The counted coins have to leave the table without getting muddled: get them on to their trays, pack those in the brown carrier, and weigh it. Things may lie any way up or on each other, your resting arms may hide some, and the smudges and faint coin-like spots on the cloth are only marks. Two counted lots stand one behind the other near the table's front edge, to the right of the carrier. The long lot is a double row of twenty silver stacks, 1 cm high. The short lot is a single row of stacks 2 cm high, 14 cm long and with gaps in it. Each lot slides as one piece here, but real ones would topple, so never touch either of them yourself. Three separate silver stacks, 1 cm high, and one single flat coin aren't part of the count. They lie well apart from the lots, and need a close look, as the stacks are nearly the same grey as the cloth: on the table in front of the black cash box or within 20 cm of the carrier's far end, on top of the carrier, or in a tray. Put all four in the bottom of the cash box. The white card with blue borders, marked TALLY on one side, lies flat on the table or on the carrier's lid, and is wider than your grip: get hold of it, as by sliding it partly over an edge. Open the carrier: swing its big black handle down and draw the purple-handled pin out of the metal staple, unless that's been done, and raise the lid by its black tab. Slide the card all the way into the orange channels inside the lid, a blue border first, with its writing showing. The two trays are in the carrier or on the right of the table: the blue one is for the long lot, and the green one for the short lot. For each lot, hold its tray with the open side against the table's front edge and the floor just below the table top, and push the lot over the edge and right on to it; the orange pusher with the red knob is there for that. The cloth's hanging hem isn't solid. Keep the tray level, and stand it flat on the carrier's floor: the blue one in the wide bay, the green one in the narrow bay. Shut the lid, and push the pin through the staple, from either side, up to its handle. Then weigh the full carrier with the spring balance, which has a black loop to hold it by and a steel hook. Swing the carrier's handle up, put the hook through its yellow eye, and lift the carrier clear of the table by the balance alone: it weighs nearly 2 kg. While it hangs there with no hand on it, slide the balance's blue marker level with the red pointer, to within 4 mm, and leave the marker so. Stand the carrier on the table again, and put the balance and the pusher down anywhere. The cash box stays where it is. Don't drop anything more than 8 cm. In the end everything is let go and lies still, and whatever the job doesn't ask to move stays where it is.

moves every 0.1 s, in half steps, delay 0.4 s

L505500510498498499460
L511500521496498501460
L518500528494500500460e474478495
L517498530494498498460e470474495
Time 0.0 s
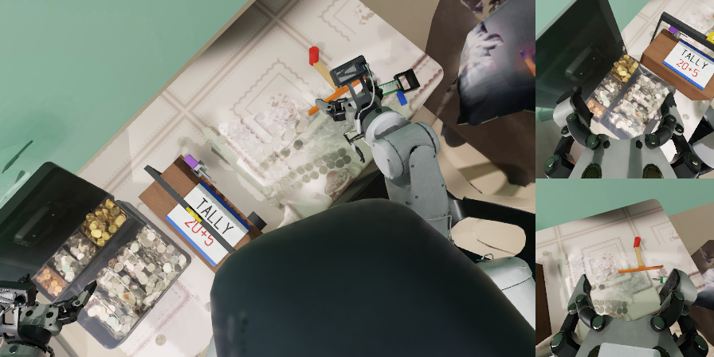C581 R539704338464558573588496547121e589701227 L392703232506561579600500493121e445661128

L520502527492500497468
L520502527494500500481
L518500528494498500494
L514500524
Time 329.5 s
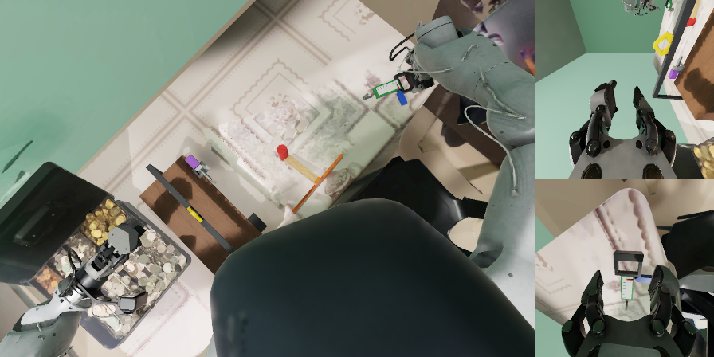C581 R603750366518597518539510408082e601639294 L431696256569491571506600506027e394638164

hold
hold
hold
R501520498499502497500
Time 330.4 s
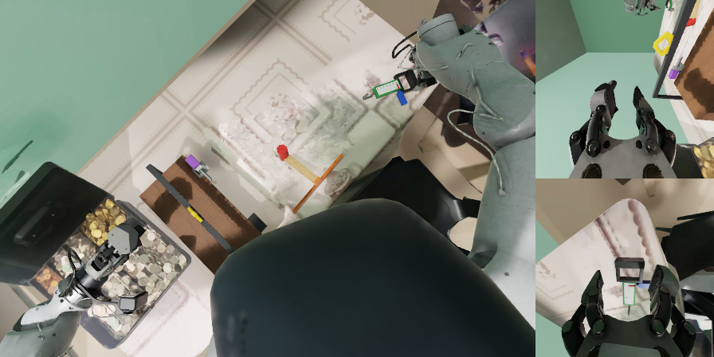C581 R605753368519597517536509407082e597642295 L431696256569491571506600506027e394638164

R497514501
R498516499
R498510499
R498510499
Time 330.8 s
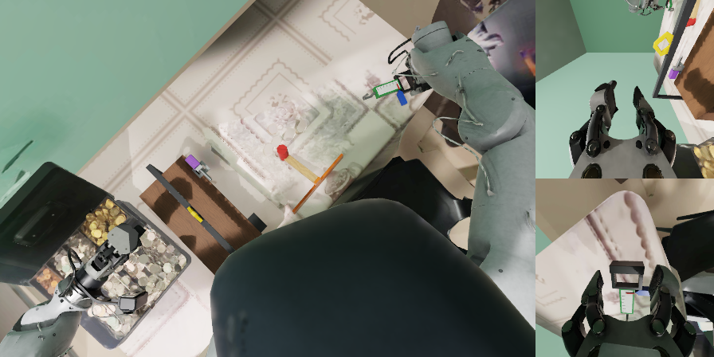C581 R605758367520597517536509407082e594647295 L431696256569491571506600506027e394638164

R498512499
R498516499
R498510499499500502460
R498504499499500502460
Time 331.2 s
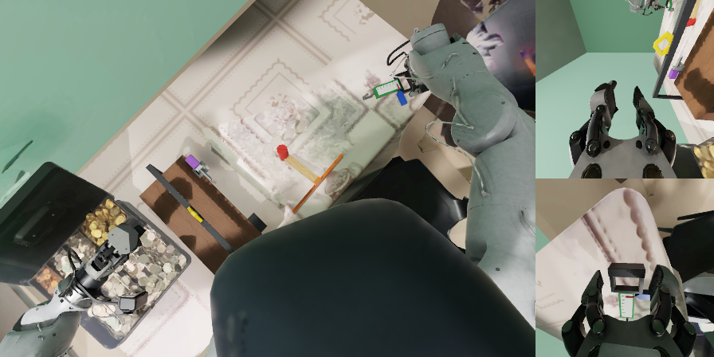C581 R605760367520597517536509407082e593650295 L431696256569491571506600506027e394638164

R502500501500500500460
R502500501500500500460
R500500500500500500460
R501500498500500500460
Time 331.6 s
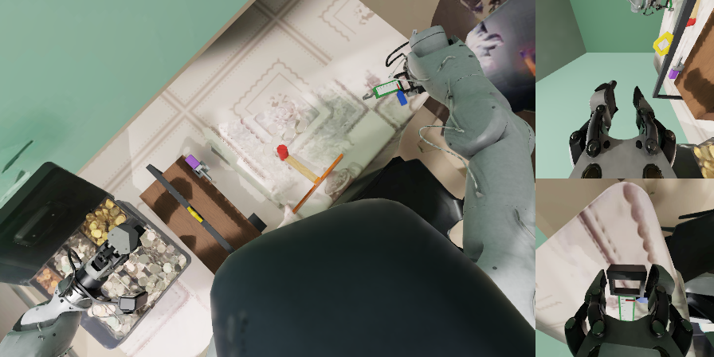C581 R604762367519597517536509407068e591653294 L431696256569491571506600506027e394638164

hold
hold
hold
hold
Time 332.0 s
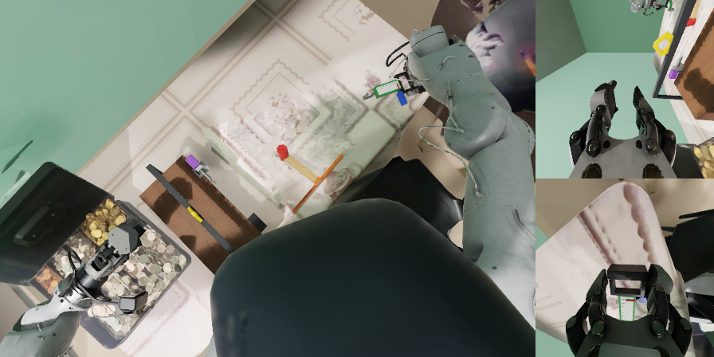C581 R604762367519597517536509407066e591653294 L431696256569491571506600506027e394638164

R496452499502498501490
R492404499504496501490
R474384507515486512490
R459394506524478517490
R452412491525476520490
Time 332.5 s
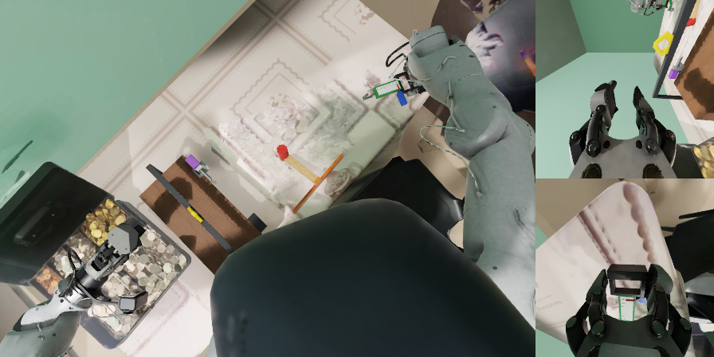C581 R604762366519597517537509408066e593650294 L431696256569491571506600506027e394638164

R450416492525474520490
R448420492525474520490
R445422493525476518490
R442428489525476518490
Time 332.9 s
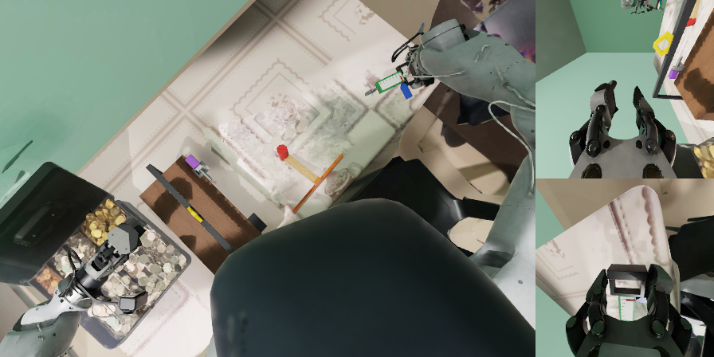C581 R598743366510595529547522414066e608630292 L431696256569491571506600506027e394638164

R441430487525474520490
R438436484523474519490
R436438483525474518490
R430442481525474518490
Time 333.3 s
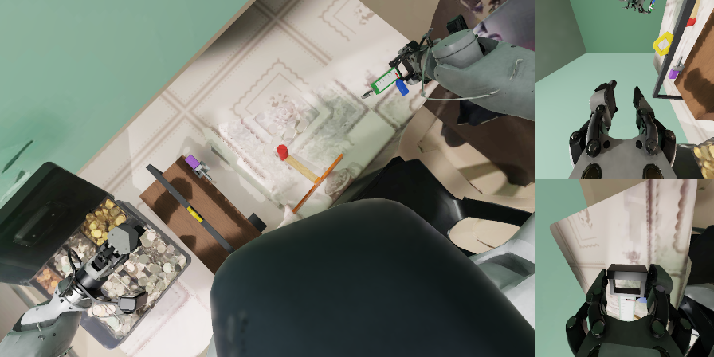C581 R587728365491588546558542430066e622622282 L431696256569491571506600506027e394638164

R429446478523474519490
R429446478523474519490
R432446477525474518490
R429450474525474518490
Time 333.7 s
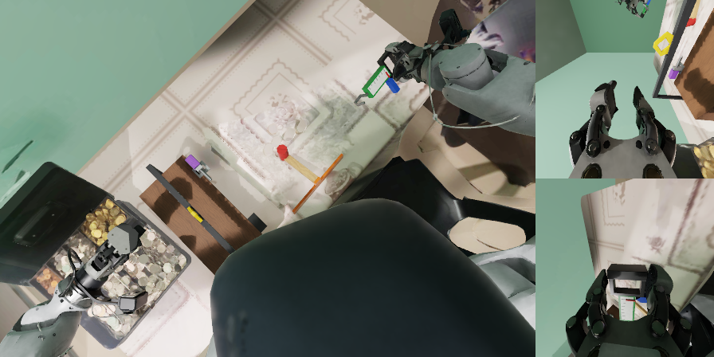C581 R574715362471577557564560452066e630621274 L431696256569491571506600506027e394638164

R428454469524474517490
R434458470522476516490
R439464469519478513490
R456476475514482509490
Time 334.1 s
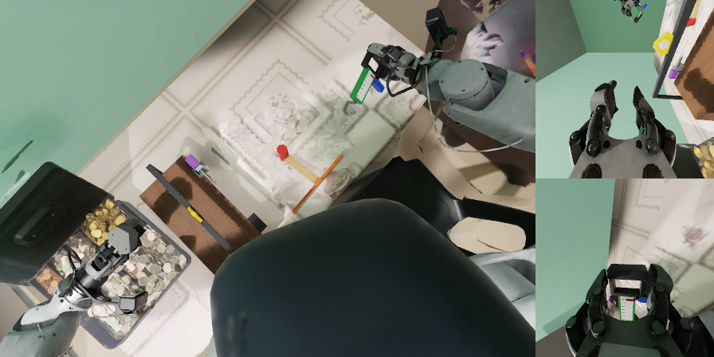C581 R559705357450561562563574477066e635624268 L431696256569491571506600506027e394638164

R454474475516482510490
R447472470519480511490
R449476471516482510490
R451480471514482509490
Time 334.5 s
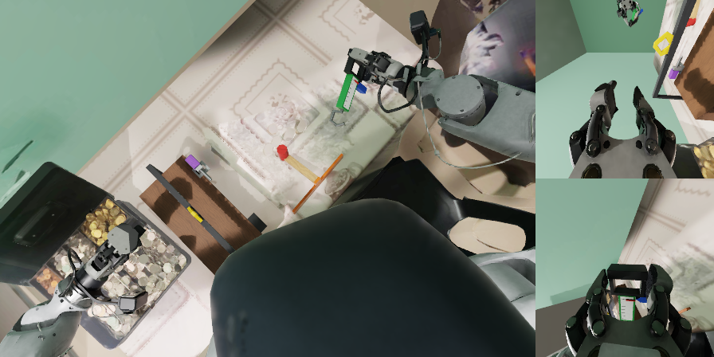C581 R546696351434546560556583498066e636625267 L431696256569491571506600506027e394638164

R445474469517480511490
R450478469516482510490
R448478466516482510490
R445476465517480511490
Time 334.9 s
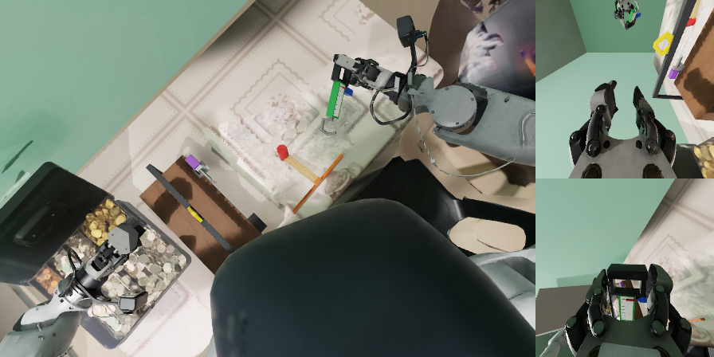C581 R537691346424533556549586515066e635625268 L431696256569491571506600506027e394638164

R450480467514482509490
R451482465516482510490
R446478461519478511490
R453484466514482509490
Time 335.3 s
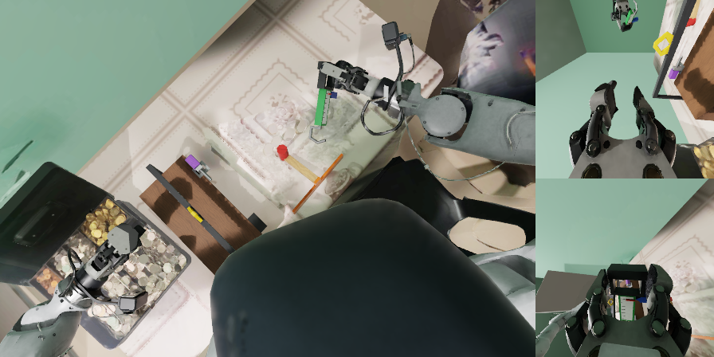C581 R526685340415520549539587532066e632624273 L431696256569491571506600506027e394638164

R455484466514482509490
R449480460519478511490
R457486467516482510490
R455488465516482510490
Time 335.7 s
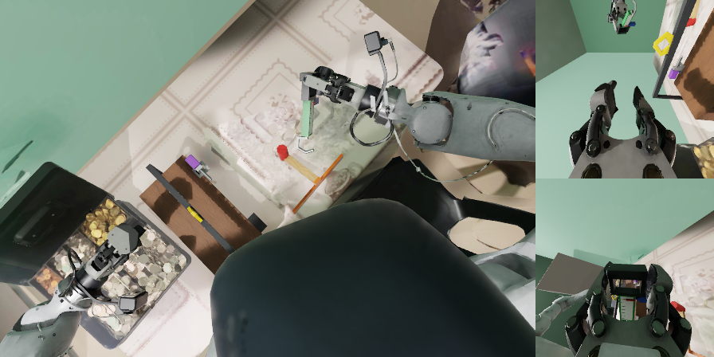C581 R516681332408508538527585546066e627624278 L431696256569491571506600506027e394638164

R452482457519480513490
R457486461514482509490
R458488463514482509490
R452482457519480513490
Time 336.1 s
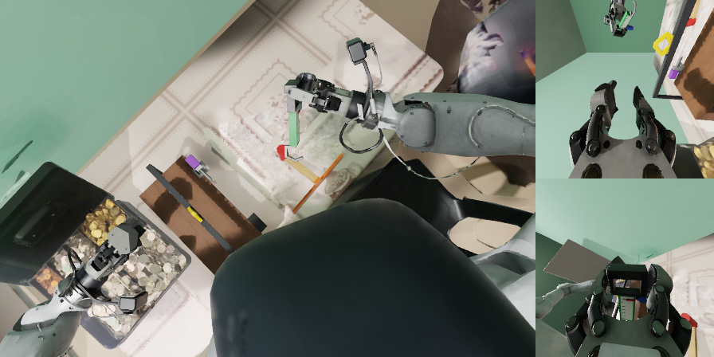C581 R508677325404497526513580559066e621625283 L431696256569491571506600506027e394638164

R458486463516484510490
R457488461516482510490
R453482455519480513490
R458486459514482509490
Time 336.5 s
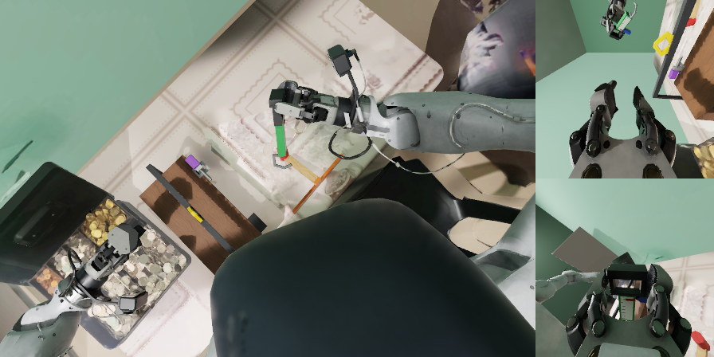C581 R499673317402487512499572569066e616628287 L431696256569491571506600506027e394638164

R458488457514482509490
R453484453519480513490
R458486457515482512490
R458486457515482512490
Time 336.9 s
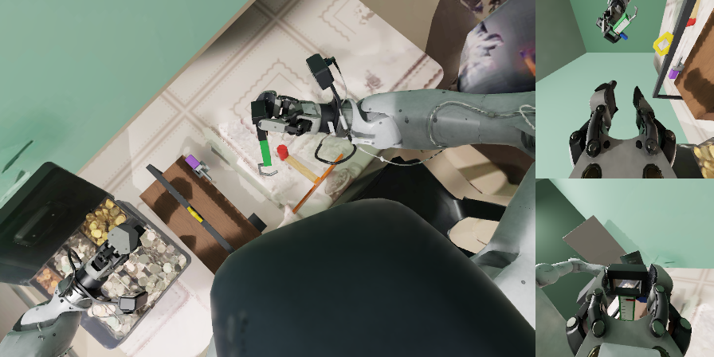C581 R491670309402479497484563576066e609631292 L431696256569491571506600506027e394638164

R455484449517480513490
R458486453516482510490
R458486453516482510490
R455486447517480513490
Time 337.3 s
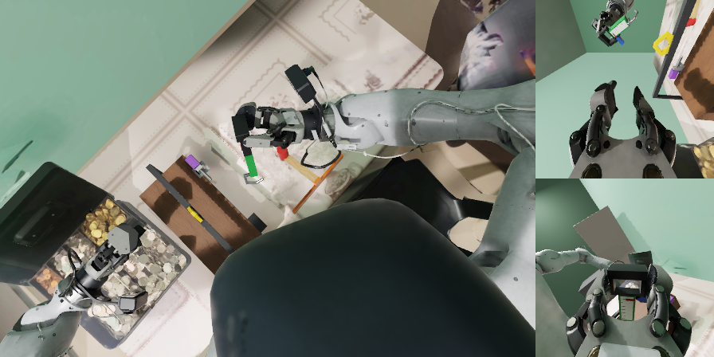C581 R483667300406472482470552580066e601634295 L431696256569491571506600506027e394638164

R458486451515482512490
R457490450515482512490
R454490445517480513490
R456490446515482512490
